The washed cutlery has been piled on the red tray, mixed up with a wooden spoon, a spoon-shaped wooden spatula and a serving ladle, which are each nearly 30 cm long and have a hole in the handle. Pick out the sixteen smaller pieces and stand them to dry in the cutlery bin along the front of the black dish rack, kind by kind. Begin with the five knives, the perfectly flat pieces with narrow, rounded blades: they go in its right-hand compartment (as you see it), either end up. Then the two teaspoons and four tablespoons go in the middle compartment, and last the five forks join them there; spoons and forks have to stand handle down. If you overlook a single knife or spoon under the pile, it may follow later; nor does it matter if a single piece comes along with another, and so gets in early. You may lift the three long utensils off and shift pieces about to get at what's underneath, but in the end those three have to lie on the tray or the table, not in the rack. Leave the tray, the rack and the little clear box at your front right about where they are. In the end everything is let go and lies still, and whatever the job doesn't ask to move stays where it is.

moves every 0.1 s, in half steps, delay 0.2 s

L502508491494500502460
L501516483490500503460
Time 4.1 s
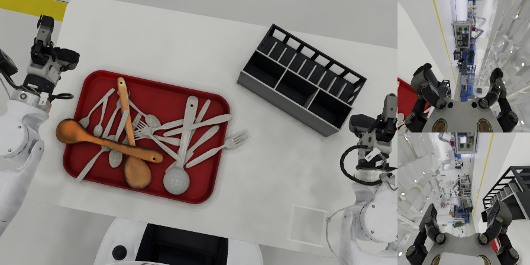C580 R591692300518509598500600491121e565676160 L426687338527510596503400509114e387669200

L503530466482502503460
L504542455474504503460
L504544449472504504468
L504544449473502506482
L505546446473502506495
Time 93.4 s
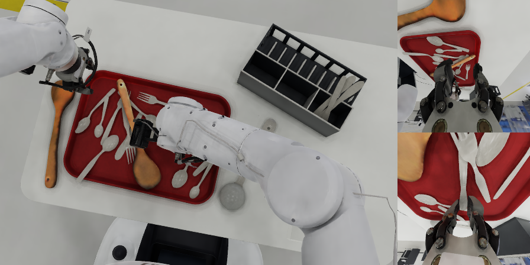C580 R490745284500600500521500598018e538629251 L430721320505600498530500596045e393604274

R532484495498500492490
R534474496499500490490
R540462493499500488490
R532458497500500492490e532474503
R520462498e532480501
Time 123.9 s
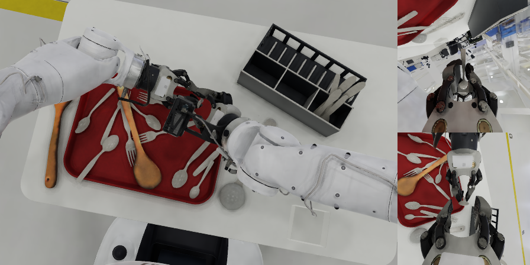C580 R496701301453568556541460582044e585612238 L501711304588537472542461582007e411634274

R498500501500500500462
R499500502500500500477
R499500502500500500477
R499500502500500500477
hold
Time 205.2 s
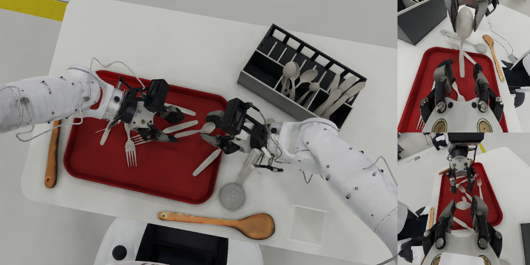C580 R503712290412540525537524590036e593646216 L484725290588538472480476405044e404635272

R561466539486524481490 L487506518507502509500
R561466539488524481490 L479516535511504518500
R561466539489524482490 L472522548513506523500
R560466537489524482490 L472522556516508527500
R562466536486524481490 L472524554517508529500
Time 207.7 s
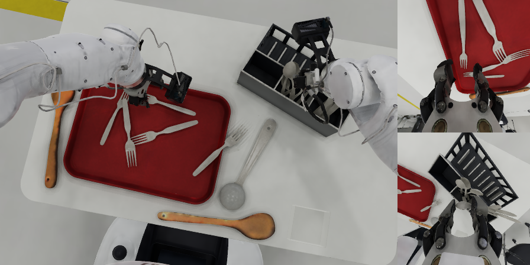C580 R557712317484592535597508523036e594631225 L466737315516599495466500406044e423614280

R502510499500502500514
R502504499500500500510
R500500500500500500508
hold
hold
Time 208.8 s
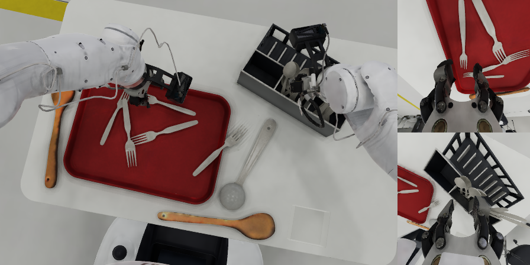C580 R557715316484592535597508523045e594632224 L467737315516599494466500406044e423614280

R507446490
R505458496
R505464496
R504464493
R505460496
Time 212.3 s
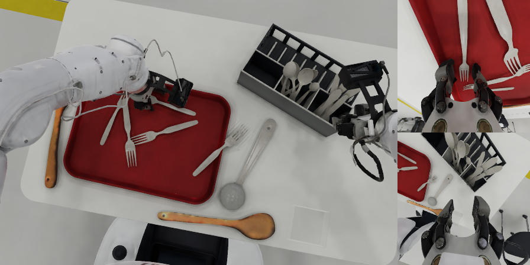C580 R574695289484592535597508523045e610622195 L467751315517598494466500406025e428627277

R497504497 L497502497499500502480
R497504497 L497502497498500501480
R499502496 L499502498500500500480
hold
hold
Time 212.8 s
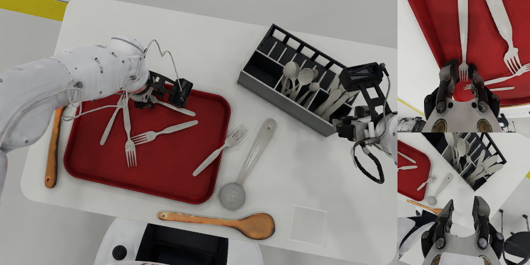C580 R574696289484592535597508523045e611622194 L467751315516598494466500406021e428627277

L499494498
L499484498
L500468500
L502458508
L502460508
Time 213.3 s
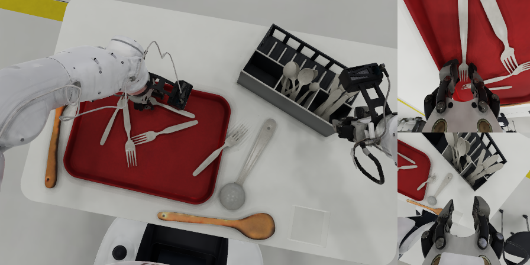C580 R574696288484592535597508523045e611622194 L466748314516599493465499406021e427624278

L504466505
L504476505
L504480505
L501480504
L502480506
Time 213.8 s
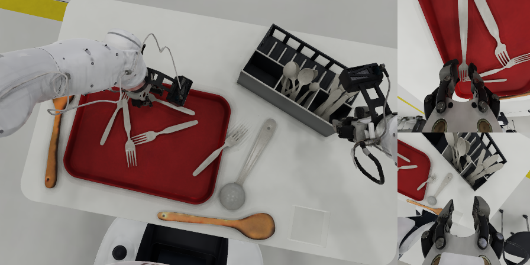C580 R574696288484592535597508523045e611622194 L467742314516599494465500406021e424618280

L502480506
L504480505
L504484505
L504490505
L501494504
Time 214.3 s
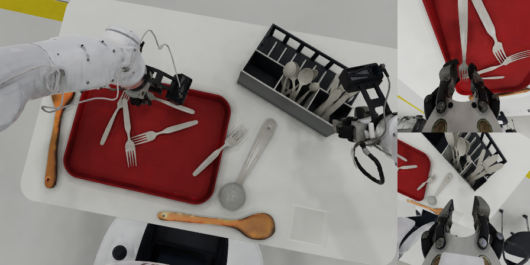C580 R574696288484592535597508523045e611622194 L467738314516599494465500406021e423615280

L501494504
L501496504
hold
hold
hold
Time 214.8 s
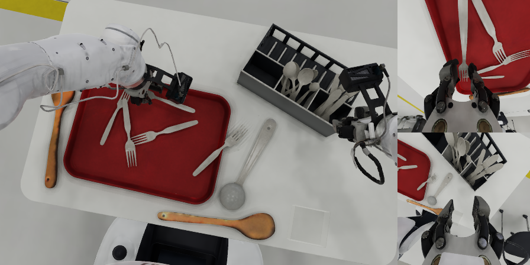C580 R574696288484592535597508523045e611622194 L467738315516599494465500406021e424613280

L509494502504506501490
L520488503511510501490
L540480501518520503490
L554474499522528504490
L564468498526532505490
L562468499526530505490
L562468497526530505490
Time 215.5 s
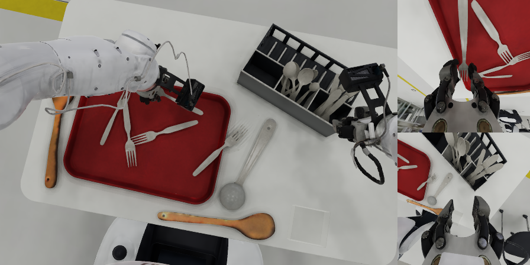C580 R574696288484592535597508523045e611622194 L478732316513599510448516416021e429608280

L560468499526532505490
L562470497526532505490
L560470499526530505490e531484493
L560470497526530505490e531486491
L563468496526530503490
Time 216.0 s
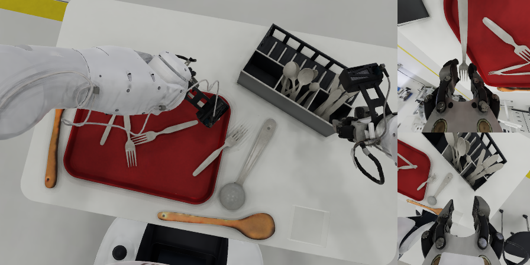C580 R574696288484592535597508523045e611622194 L491725317513595529429529436021e438602278

L563470496526532503490
L562470499526530505490
L558470500527530507490
L562468499526532505490
L560470499526530505490
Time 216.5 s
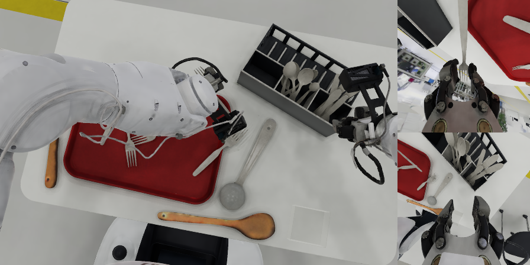C580 R574696288484592535597508523045e611622194 L506716318520586546414538465021e447599275

L558470500528530504490
L560470499528530504490e521506492
L558470500526530505490e515510494
L562474497524528504490
L562472499526530505490
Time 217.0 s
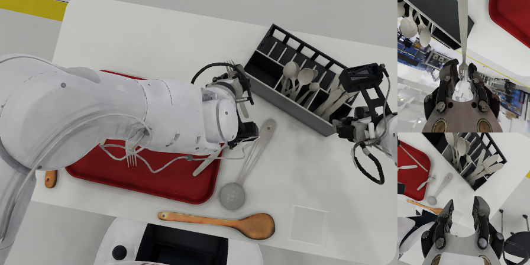C580 R574696288484592535597508523045e611622194 L523707318532573560408539502021e456598271

L560470499528530504490
L559468502528530504490e510514497
L561468501526530505490e501520502
L558472500524526504490
L560472499526528505490
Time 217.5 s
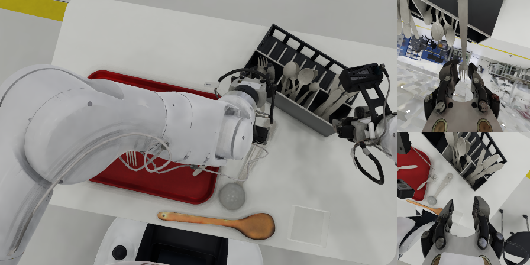C580 R574696288484592535597508523045e611622194 L538699319546559566411530536021e461600269

L562472499526530505490e513516494
L561472501528530504490e504524499
L556480500526526503490
L558488498524528505490
L560490497526530505490
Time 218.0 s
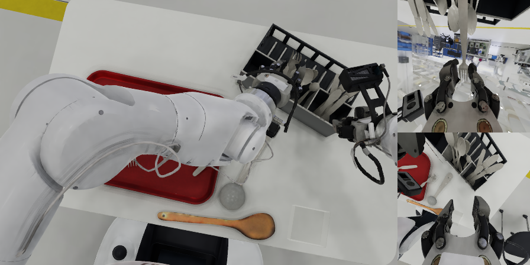C580 R574696288484592535597508523045e611622194 L552692319560546566422516560021e463604267

L543508498522522504490e502548499
L527528494514516504490e491560505
L506558492
L497568488
L493576483
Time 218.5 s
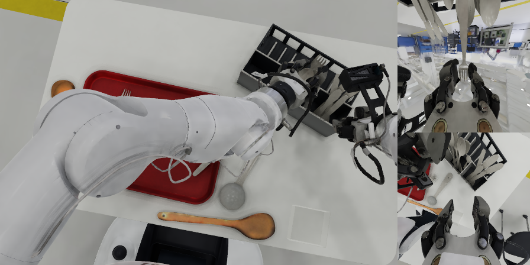C580 R574696288484592535597508523045e611622194 L562695319570538561433503574021e465614265

L493572483e485578492
L494562485e481572493
L490556493
L496536493
L500524492
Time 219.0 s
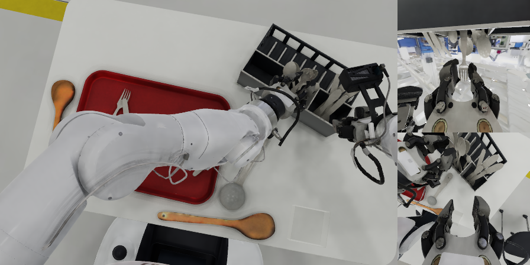C580 R574696288484592535597508523045e611622194 L559712317569538561433503574021e464628263

L502512493500502500525
L503504495500502500525e492512500
L503500495502502499521e492510502
L498504499499498498505
L499504496
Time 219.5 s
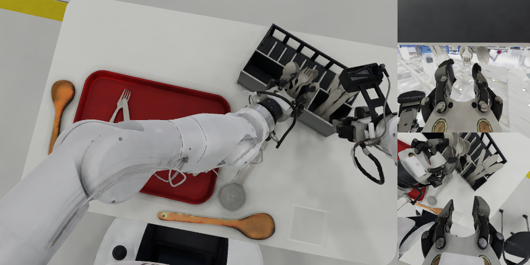C580 R574696288484592535597508523045e611622194 L560713316570538561434503575044e463632262

hold
hold
L493494491
L487488485
L472464475
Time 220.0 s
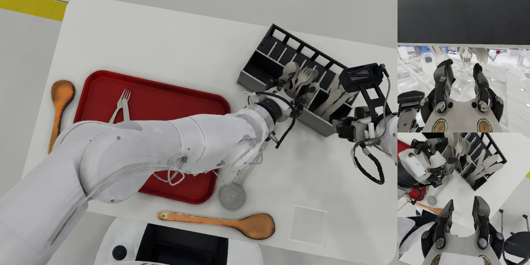C580 R574696288484592535597508523045e611622194 L559713315570537561434503575044e460630265

L459442466
L466442470e450450543
L476452476e455468532
L486476487
L498490494
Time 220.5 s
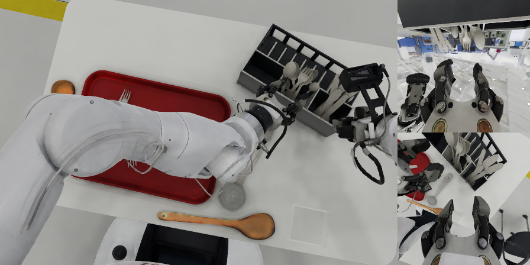C580 R574696288484592535597508523045e611622194 L551703309570538561433502574044e455622271

hold
hold
R492506500500494500500 L488498501
R484512501502486499500 L476498503
R469526501501476498500 L452500506
R461536501499468498500 L435502506
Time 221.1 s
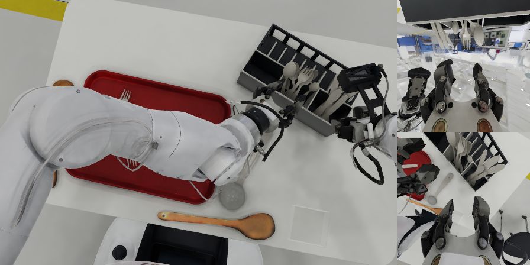C580 R572696288482592535596508528045e610623195 L549702308570538561433503575044e450620273

R454540499499462498500 L426504509
R456540500501464498500 L425502507
R454540501500464500500 L425502507
R452540499500462500500 L425502507
R454540501501462498500 L427502506
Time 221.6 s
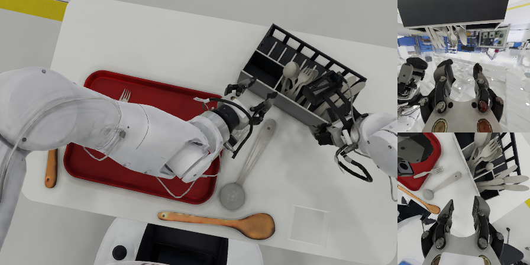C580 R561705288473592528582507557045e608626201 L531702310570537561433503575044e439616278

R454540499501464498500 L427502508
R454540501499464498500 L425504507
R454540501499462498500 L423504508
R452540501501462498500 L425504507
R454540501501464498500e473530535 L426502509
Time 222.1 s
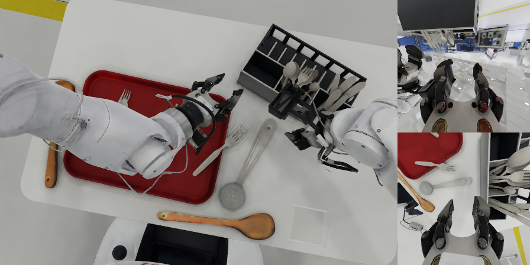C580 R549715288466592518557505582045e604630210 L513703312570537561434503575044e427612280

R454540499502464499500e470532534 L426502509
R452538501502464499500 L426502509
R452538501499462498500 L425502507
R452540501499462498500 L425502507
R461536503501464498500 L425502507
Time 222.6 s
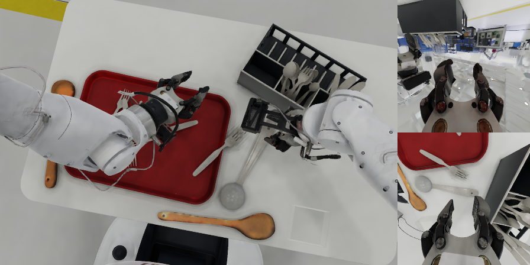C580 R537724288463592507526503597045e596636219 L495703313570537561434503575044e416609280

R467530501501464498500 L426502509
R473524501502462499500 L424502509
R475520501502462499500 L424502509
R480520502501464498500e464486542 L423504508
R480518502501464498500e462474548 L425504507
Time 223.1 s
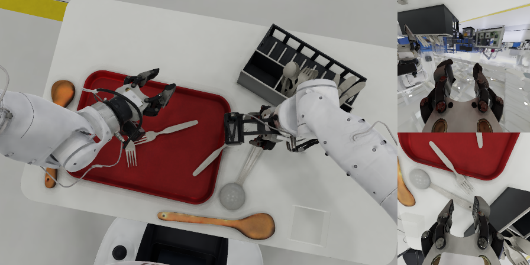C580 R528731288463593496491501600045e587638229 L477703315570537561434503575044e406606278

R491514505501462496500 L424502509
R493510506501466496500 L431500512
R497506505503478495500 L453500509
R499504504503482497500 L462500507
R497504505502482499500e472474527 L464500506
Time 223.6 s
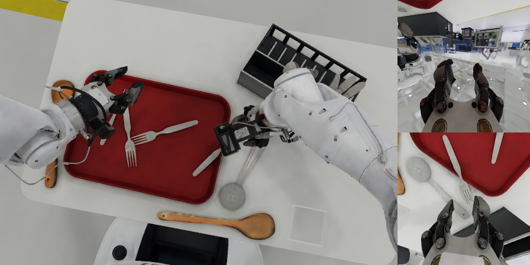C580 R524735287467593486462501593045e578633238 L460704317570538561433503575044e399604276

R497504505501482498500e467468530 L462502507e507492502
R504502507503484495500 L470500504e516492506
R504502505501488498500 L480502502
R499502504501488498500 L484500502
R497504505501484498500e467476522 L487500504
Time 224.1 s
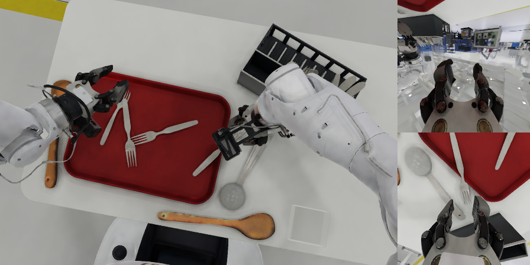C580 R523736287469593482450501586045e573629243 L453704317570538561433503575044e399603276

R495502504502482499500e462470526 L485500504
R504502505503482495500 L482500503e511496503
R506502507501488498500 L486500502e516496506
R499502504502488499500 L496500501
R499504504501486498500e468486513
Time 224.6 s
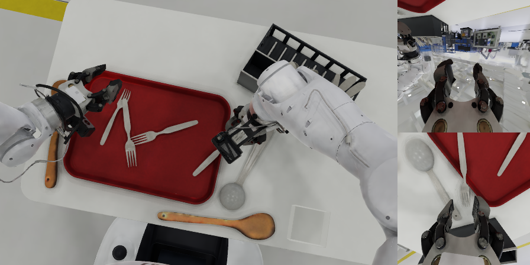C580 R522736287472594478438500579045e566625247 L449704318570538561433503575044e399602276

R497502503501492498500e474486512
R504500507
R504498505
hold
hold
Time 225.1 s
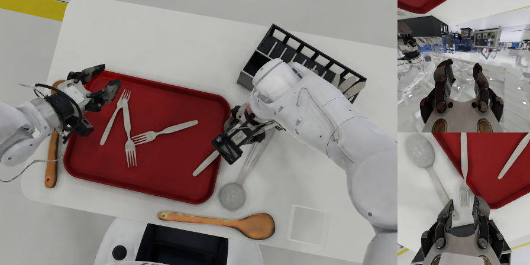C580 R522737287475594477434501575045e562625248 L449704318570538561434503575044e400602277

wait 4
R501512502501500502495
R501522502
R501540498
R499552498
R501548496e465534500
R501538498e467526501
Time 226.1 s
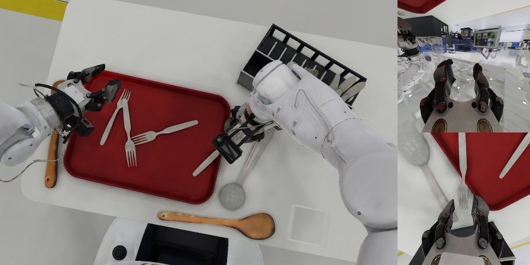C580 R522743288474594478434499575041e560628248 L449704318570538561433503575044e400602277

R504522499
R502514499
R499508498500500500460
R500504500500500500460
R500502500499500498472
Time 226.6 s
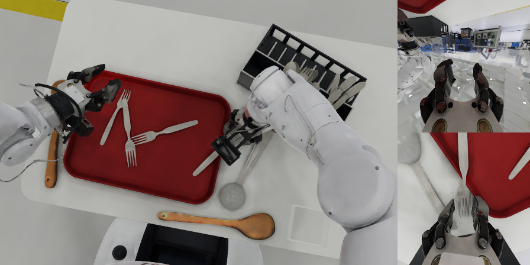C580 R522749288474594478434500575028e555633248 L449704318570538561433503575044e400602277

R500500500500500500476
R499502498500498500476
R501502498500500500476
R502492499
R500484500
